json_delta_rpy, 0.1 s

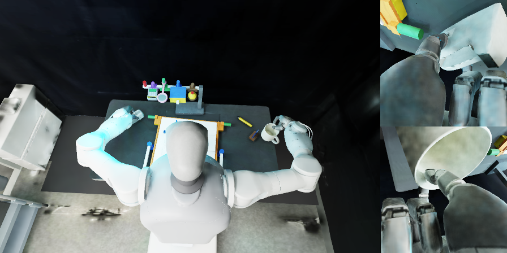R 478 -538 112, 17 29 -94, -87 50 0, 2, tips -39 -91 193, -39 -99 193, -24 -78 97, -3 -79 92, 16 -86 81. L 556 372 59, 14 -26 -96, 76 64 -7, 43, tips -48 73 196, -47 127 197, -24 80 99, -4 81 93, 14 86 82. Camera -173 -13 1281, 47 1 -88, 2 -100 1

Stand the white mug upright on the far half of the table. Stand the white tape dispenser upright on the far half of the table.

{"right": {"position": {"x": 22.4, "y": -3.4, "z": -3.3}, "rotation": {"roll": 0.3, "pitch": -0.1, "yaw": -3.3}, "grip": 0.00}, "left": {"position": {"x": 20.7, "y": -7.1, "z": -1.5}, "rotation": {"roll": 0.2, "pitch": 0.1, "yaw": -0.5}, "grip": 0.31}}
